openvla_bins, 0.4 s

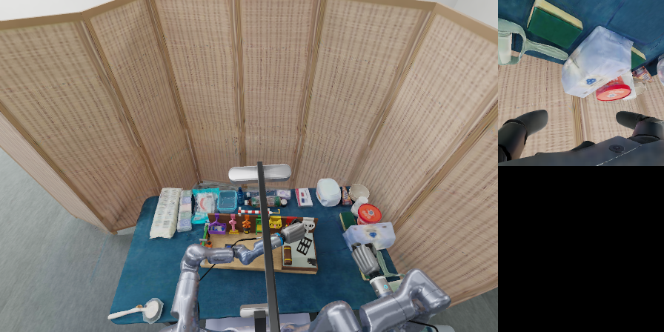R 510 371 1024, 53 11 84, -61 -63 47, 72, tips -16 84 134, -23 147 134, -28 81 85, -45 82 78, -63 85 72. L 210 298 1150, 7 4 100, 99 -14 -6, 64, tips -2 82 133, 13 139 149, 16 84 79, 34 90 74, 51 88 66. Camera 1252, -2 -69 -73

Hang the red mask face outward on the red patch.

135 121 124 129 131 137 191 128 128 128 128 128 128 128 128 128 128 128 128 128 128 128 128 128 128 128 128 128 49 128 128 128 128 128 128 128 128 128 128 128 128 128 128 128
